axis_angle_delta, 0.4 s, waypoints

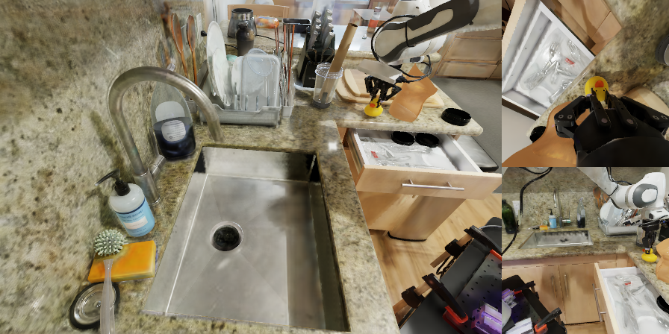R 681 -271 229, 2 -13 -99, 100 3 2, 23. Camera 264 627 680, 59 -43 -68, -58 -82 2

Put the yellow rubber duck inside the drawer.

position: -10.6 5.2 2.8; rotation: -0.17 0.45 0.88 2.2; gripper: 0.0
